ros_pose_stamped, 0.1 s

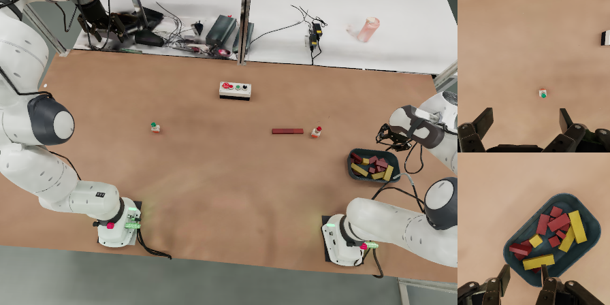R 367 -671 201, -2 2 -100, -71 -70 0, 46. L 584 515 483, 0 -8 -100, -3 -100 8, 88. Camera -141 14 1178, 39 1 -92, 8 -100 2
right_pose: {position: {x: 0.3669, y: -0.6714, z: 0.2006}, orientation: {x: -0.922, y: 0.387, z: 0.014, w: 0.005}}
right_gripper: {position: 0.0459}
left_pose: {position: {x: 0.5840, y: 0.5155, z: 0.4828}, orientation: {x: 0.999, y: -0.015, z: -0.001, w: 0.039}}
left_gripper: {position: 0.0878}

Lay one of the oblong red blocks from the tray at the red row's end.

right_pose: {position: {x: 0.3382, y: -0.6952, z: 0.1678}, orientation: {x: -0.904, y: 0.427, z: 0.002, w: 0.000}}
